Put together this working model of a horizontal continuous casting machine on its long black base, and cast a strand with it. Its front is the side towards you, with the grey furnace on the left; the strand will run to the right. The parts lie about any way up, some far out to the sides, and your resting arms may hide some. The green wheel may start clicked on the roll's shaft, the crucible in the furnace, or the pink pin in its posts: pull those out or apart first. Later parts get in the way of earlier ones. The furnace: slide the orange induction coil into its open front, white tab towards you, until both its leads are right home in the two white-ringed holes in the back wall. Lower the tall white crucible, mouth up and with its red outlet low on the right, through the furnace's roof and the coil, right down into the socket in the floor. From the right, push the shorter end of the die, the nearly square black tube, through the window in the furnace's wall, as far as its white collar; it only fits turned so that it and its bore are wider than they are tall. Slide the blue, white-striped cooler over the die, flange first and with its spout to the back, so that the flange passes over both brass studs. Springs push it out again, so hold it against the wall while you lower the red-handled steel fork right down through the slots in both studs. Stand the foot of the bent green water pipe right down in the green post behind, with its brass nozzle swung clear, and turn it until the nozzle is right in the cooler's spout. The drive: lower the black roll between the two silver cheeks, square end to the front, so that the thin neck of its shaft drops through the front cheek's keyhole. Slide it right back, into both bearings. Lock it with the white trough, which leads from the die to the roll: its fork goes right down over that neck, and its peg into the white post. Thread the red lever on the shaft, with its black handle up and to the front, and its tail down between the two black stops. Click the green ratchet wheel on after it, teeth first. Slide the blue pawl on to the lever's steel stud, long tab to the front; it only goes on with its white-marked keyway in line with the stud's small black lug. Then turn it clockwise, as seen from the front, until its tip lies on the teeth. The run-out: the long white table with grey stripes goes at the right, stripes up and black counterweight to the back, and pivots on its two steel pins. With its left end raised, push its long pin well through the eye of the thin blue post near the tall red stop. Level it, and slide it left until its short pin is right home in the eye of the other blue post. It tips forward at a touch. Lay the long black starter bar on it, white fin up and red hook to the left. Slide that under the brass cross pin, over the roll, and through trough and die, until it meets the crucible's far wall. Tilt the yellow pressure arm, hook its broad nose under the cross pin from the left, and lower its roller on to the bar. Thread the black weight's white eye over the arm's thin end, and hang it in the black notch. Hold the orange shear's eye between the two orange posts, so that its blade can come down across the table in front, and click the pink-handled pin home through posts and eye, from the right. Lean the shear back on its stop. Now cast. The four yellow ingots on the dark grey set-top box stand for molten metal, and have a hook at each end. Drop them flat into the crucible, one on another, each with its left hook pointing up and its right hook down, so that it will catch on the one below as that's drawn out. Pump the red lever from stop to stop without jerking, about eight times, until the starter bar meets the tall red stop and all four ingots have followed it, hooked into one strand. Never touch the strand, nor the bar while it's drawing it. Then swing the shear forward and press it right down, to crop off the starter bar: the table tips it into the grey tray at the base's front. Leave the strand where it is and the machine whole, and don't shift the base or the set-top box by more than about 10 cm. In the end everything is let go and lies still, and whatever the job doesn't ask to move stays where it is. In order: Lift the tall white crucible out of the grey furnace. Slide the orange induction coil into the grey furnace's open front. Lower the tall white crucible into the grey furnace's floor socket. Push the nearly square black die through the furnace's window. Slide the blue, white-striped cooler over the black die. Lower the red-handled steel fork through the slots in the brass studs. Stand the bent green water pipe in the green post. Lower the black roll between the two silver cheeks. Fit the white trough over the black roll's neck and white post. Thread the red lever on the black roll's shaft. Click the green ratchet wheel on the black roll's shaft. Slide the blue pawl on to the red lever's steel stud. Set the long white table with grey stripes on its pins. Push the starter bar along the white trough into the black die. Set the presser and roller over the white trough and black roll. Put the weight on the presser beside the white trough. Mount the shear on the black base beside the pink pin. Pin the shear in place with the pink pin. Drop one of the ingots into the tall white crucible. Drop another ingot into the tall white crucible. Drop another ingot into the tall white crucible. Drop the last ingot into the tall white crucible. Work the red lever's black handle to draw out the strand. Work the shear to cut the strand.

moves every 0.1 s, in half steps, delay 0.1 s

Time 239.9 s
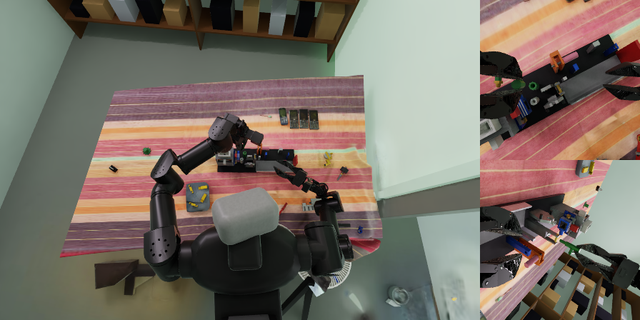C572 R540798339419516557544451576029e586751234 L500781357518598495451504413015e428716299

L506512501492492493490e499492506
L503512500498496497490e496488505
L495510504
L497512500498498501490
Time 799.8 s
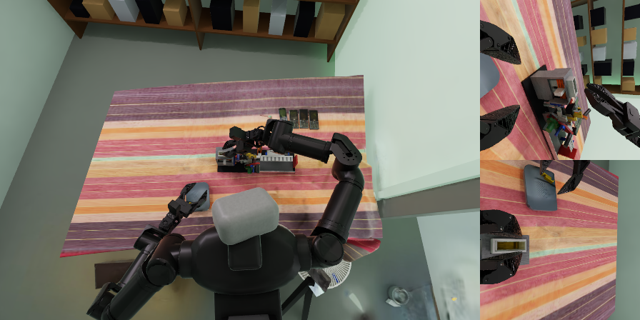C572 R472773348429570500501501600023e586696306 L446789308552536578584498445065e390717190

R501494504 L487498472491498504500
R501494504 L487496472492496503500
R501494504 L488500471492496503500
R501494504 L488500471491496504500
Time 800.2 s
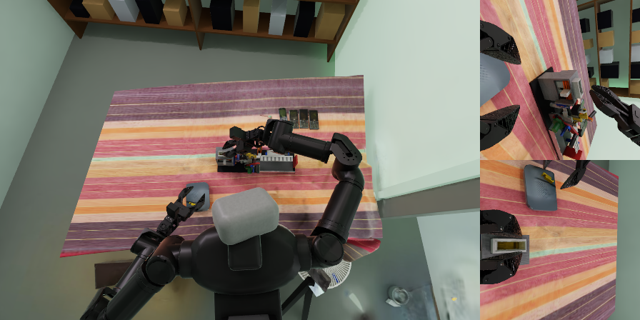C572 R472773348429570500502501600023e586696306 L443789303549542577585497447065e389712187

R500494503 L487498472491496504500
R498496501 L495496484e506484485
L494498482494498502500e508486484
L490498477492498503500
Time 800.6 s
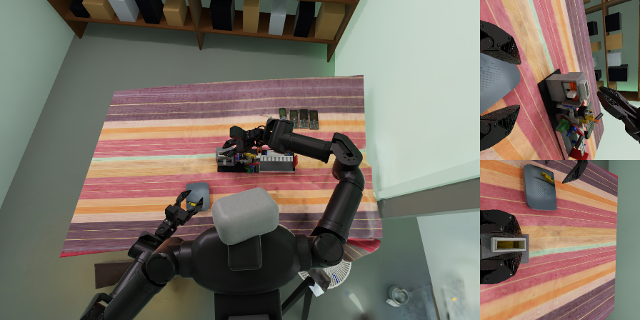C572 R472772348429570500502501600023e586696306 L441789299546547576586497450065e389707184

L488498474492498503500
L487498472491496504500
L487500472491494504500
L489498473491496504500
